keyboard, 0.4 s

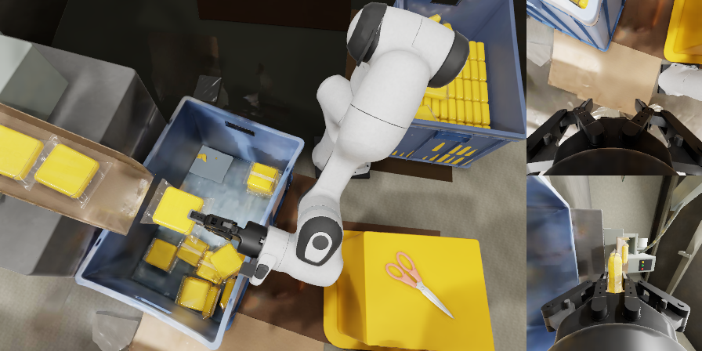R -146 700 145, -93 -13 34, 13 -99 -3, 26. L -74 842 -290, 0 100 0, 100 0 -1, 85. Camera 1152, 0 94 33, 100 0 0

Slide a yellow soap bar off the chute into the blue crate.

R> d24 f38 w4 k10 e19 l3 x25
